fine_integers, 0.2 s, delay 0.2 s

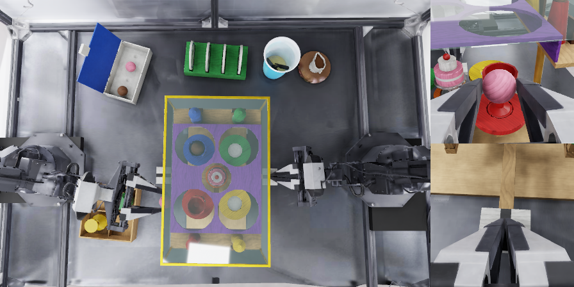R -20 -156 62, -6 84 -53, 100 6 0, 0. L -72 119 197, -16 -98 -7, -99 16 1, 29. Camera -2 -7 865, 9 1 -100, 0 -100 -1
-1985,-15647,6239,-15510,-16502,-8509,0,-7152,11876,19742,11422,-13341,10471,2877

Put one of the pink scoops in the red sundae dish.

-1985,-15659,6216,-15514,-16513,-8496,0,-8079,7266,19857,11398,-13337,10475,1780
